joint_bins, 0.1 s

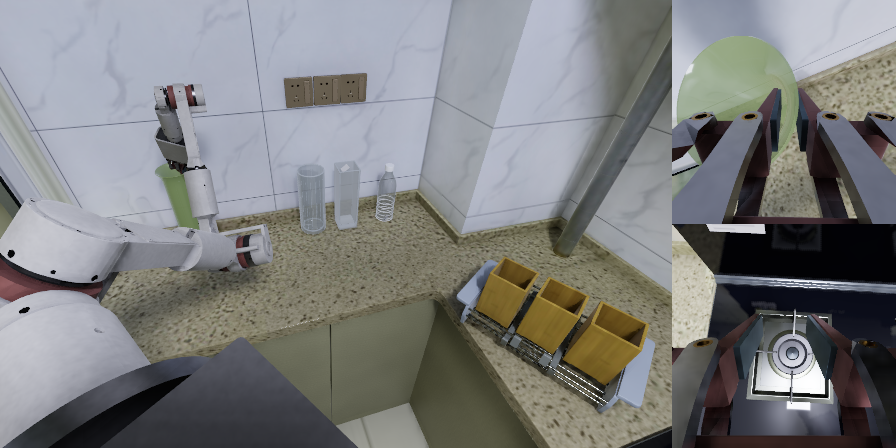R joints 142 -71 -87 -97 0 118 16, 656 -507 237, 48 -29 -83, -50 -86 0, 40. L joints -131 -67 50 -100 23 112 27, 441 907 268, 21 48 -85, 61 -75 -27, 12. Torso joints 601. Base. Head 41 37. Camera 94 36 728, 60 52 -60, 66 -76 0

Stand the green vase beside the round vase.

128 128 128 128 128 128 128 134 130 125 144 128 114 127 122 0 128 128 128 129 128 128
